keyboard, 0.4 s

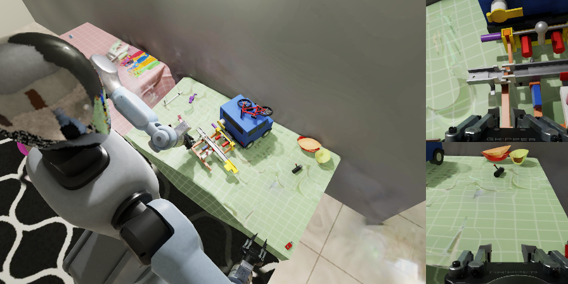R 197 1060 229, 50 48 72, 83 -2 -56, 38. L -90 1028 676, 32 81 48, 59 23 -78, 16. Camera 1122, 0 84 55, 100 0 0

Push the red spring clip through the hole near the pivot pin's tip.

R> d18 f12 s38 i2 e7 L> a1 w1 x1
